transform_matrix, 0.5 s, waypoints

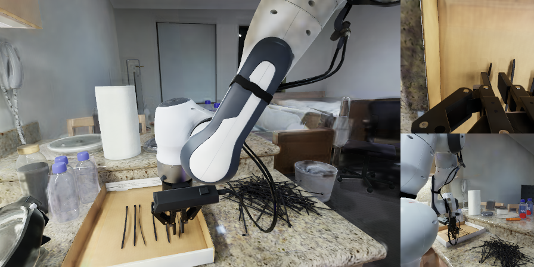R 475 270 28, 15 -2 -99, 19 98 1, 17. Camera 14 425 408, 87 -43 -24, -45 -89 -2
matrix: -0.970 0.191 0.148 0.475 0.191 0.981 -0.021 0.270 -0.149 0.008 -0.989 0.028; gripper: 0.017

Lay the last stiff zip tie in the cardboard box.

matrix: -0.972 0.191 0.136 0.454 0.190 0.982 -0.022 0.257 -0.137 0.004 -0.990 0.151
